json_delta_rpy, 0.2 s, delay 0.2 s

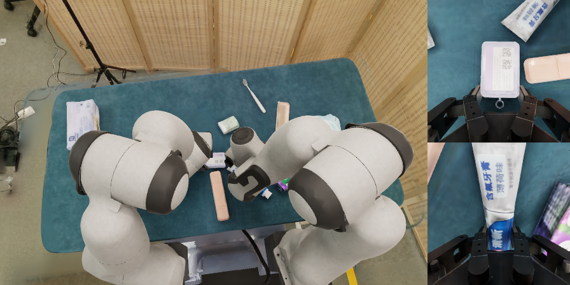R 256 -125 24, -19 -18 -96, 68 -73 0, 30. L 368 55 21, -2 -31 -95, -100 6 0, 55. Camera -27 37 1142, 38 -2 -92, -10 -99 -2

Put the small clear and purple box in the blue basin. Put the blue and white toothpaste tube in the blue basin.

{"right": {"position": {"x": -0.2, "y": 0.0, "z": 32.8}, "rotation": {"roll": 0.0, "pitch": 0.2, "yaw": 0.0}, "grip": 0.00}, "left": {"position": {"x": 0.3, "y": 0.2, "z": 39.7}, "grip": 0.18}}
